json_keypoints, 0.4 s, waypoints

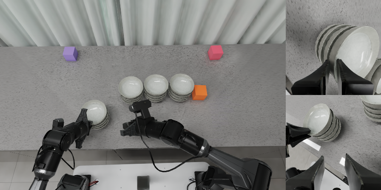R 206 51 178, 37 61 -70, 42 -78 -47, 31. L 229 226 116, 51 -14 -85, 82 -22 52, 10. Camera 0 5 850, 44 -2 -90, -3 -100 0
{"right": {"points": [161.5, -22.6, 261.7, 195.0, 71.1, 189.9, 216.3, 31.2, 166.1]}, "left": {"points": [168.3, 242.6, 218.1, 241.6, 223.0, 123.9, 216.6, 229.6, 108.0]}}

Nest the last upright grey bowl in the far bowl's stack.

{"right": {"points": [161.6, -22.8, 261.7, 195.0, 71.2, 190.1, 216.5, 30.9, 166.0]}, "left": {"points": [166.6, 242.8, 218.3, 255.9, 218.9, 134.4, 199.1, 233.8, 98.1]}}
